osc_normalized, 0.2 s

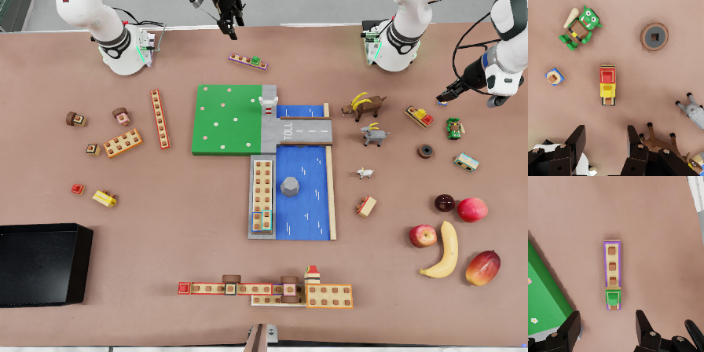R -4 -73 163, 9 24 -97, -94 35 0, 62. L 284 592 191, -19 -15 -97, 67 -74 -2, 48. Camera 855 34 1047, -33 -1 -94, 0 100 -2

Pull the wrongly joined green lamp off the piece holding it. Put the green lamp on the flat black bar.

[0.002, -0.008, 0.004, 0.000, 0.000, 0.000, -0.38, 0.127, -0.297, 0.002, 0.003, -0.047, 0.048, -0.07]
